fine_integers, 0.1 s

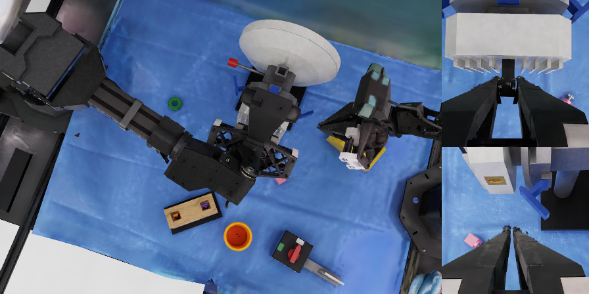R 56 -123 190, -6 73 -69, 99 -4 -13, 0. L 2 -6 189, 58 -4 -81, -7 -100 -1, 12. Camera -185 8 911, 19 6 -98, 31 -95 0
5573,-12310,19028,-17932,-16265,-6377,0,217,-591,18920,29763,-1106,9537,1202

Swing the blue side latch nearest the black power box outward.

4492,-13939,24662,-19218,-10608,-5103,0,216,-597,18936,29770,-1107,9542,0
